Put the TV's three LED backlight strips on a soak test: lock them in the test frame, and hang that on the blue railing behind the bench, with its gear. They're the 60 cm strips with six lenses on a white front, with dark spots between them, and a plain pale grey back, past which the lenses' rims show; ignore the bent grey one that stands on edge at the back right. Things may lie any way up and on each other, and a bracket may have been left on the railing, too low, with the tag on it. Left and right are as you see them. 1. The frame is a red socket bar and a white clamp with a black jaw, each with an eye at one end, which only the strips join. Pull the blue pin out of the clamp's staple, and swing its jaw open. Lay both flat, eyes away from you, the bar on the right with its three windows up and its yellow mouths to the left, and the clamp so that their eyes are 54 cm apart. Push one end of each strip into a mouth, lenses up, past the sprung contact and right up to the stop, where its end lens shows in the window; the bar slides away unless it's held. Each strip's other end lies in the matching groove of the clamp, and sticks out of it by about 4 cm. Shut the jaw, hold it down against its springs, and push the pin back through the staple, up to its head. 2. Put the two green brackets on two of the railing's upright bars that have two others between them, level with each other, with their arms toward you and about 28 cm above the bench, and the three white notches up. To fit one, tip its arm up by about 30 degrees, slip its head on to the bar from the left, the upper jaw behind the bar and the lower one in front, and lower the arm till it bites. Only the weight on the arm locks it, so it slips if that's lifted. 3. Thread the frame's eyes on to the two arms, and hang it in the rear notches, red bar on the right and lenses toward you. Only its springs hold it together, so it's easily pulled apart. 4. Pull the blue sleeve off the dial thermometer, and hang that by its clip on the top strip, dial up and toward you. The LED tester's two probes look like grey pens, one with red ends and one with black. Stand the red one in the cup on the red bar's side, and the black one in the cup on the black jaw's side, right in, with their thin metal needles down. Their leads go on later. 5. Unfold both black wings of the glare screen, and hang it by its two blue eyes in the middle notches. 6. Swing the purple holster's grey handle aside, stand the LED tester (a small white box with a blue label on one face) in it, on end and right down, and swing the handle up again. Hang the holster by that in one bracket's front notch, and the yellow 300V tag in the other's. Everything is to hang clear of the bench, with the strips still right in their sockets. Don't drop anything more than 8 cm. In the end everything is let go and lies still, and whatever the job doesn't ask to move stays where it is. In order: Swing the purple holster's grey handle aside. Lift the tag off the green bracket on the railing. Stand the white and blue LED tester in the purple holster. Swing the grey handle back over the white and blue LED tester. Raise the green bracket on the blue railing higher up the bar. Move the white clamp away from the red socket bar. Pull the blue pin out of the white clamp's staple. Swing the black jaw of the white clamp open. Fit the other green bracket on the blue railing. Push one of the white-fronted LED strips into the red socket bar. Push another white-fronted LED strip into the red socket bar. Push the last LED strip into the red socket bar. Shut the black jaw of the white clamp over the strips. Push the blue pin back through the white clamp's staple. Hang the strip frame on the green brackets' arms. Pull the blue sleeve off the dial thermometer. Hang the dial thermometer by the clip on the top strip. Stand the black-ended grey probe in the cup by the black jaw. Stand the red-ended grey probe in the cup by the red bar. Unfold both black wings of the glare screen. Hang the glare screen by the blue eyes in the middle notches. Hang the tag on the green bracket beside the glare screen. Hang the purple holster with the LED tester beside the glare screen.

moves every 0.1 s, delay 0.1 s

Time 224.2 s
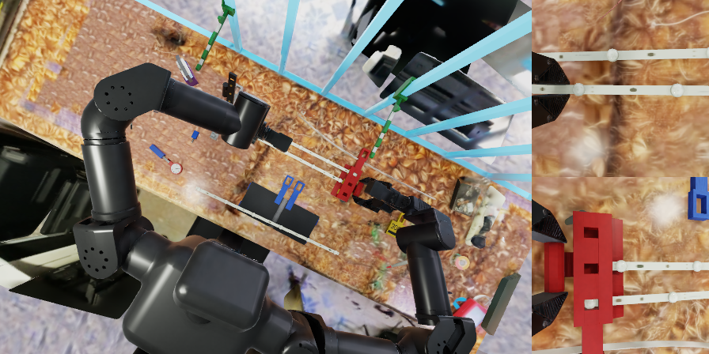C591 R584750230469594516545500589056e588650145 L485747280498600501454500411010e425633282

L502500500
L503500500
L503500499
L502500499
